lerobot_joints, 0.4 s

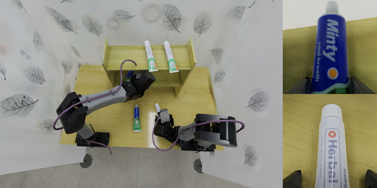R joints 80 94 11 25 46 47, 158 -103 19, 77 25 -58, 32 -95 2, 58. L joints -53 97 67 -17 -39 -30, 347 26 195, 82 -5 -57, -10 -99 -5, 36. Camera -74 -3 896, 40 4 -92, 4 -100 -2
{"right_j1.pos": 80.3, "right_j2.pos": 93.6, "right_j3.pos": 11.0, "right_j4.pos": 25.4, "right_j5.pos": 46.3, "right_j6.pos": 47.1, "right_grip.pos": 64, "left_j1.pos": -52.9, "left_j2.pos": 97.0, "left_j3.pos": 67.5, "left_j4.pos": -17.0, "left_j5.pos": -38.7, "left_j6.pos": -29.8, "left_grip.pos": 41}

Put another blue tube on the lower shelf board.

{"right_j1.pos": 79.6, "right_j2.pos": 94.5, "right_j3.pos": 11.1, "right_j4.pos": 27.6, "right_j5.pos": 46.2, "right_j6.pos": 45.9, "right_grip.pos": 65, "left_j1.pos": -52.9, "left_j2.pos": 97.5, "left_j3.pos": 67.6, "left_j4.pos": -15.0, "left_j5.pos": -36.0, "left_j6.pos": -29.1, "left_grip.pos": 0}
